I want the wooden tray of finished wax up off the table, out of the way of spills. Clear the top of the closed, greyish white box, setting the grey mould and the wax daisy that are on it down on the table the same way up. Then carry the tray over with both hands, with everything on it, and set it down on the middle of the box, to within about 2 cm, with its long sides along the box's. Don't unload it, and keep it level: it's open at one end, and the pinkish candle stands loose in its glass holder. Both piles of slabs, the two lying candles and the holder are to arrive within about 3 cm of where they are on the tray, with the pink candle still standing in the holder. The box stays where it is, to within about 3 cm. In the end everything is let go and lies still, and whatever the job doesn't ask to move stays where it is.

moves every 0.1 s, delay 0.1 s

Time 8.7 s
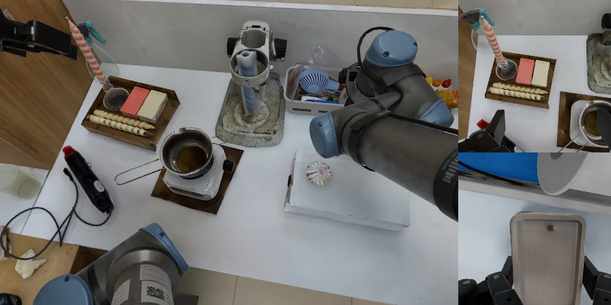C562 R558687353500600500600500500065 L417590347510588546598498482088

R500507500500501500516
R500503499500501500516
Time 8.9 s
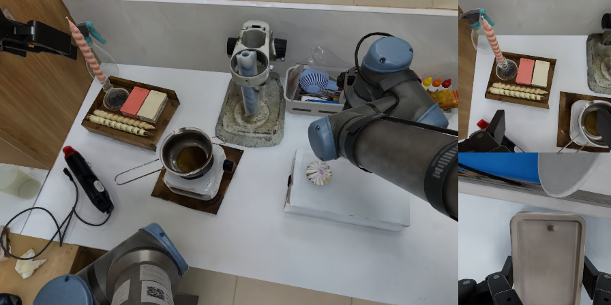C562 R558690353500600500600500500065 L417590347510588546598498482088

R500501500500501500516
R500501500500500500512
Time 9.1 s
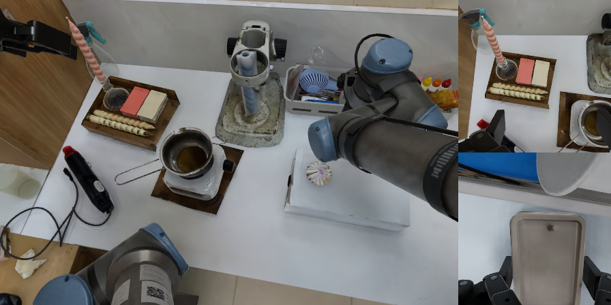C562 R558690353500600500600500499074 L417590347510588546598498482088

hold
hold
